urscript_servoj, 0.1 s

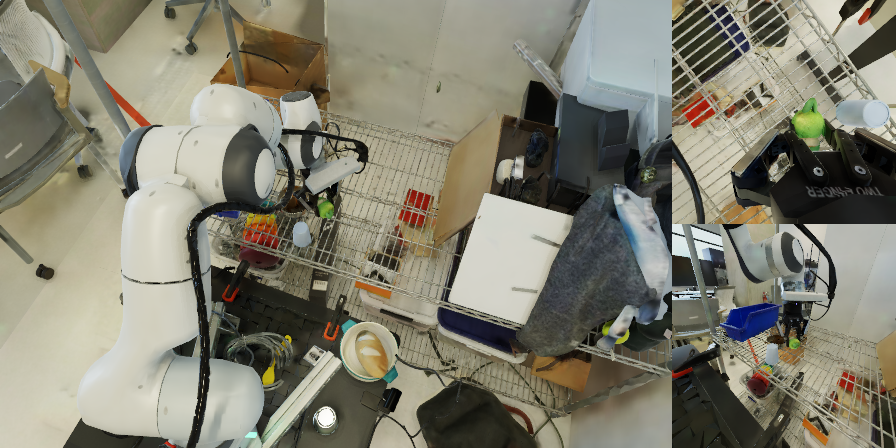R joints 20 44 -13 -103 -6 135 -45, 590 37 19, -17 -27 -95, -86 52 1, 44. Camera -24 -260 1096, 47 20 -86, 40 -92 0
servoj([0.3424, 0.7700, -0.2187, -1.7973, -0.1059, 2.3493, -0.7872])
rq_move(128)

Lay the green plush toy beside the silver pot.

servoj([0.3410, 0.8375, -0.2100, -1.7330, -0.0801, 2.3415, -0.7495])
rq_move(241)
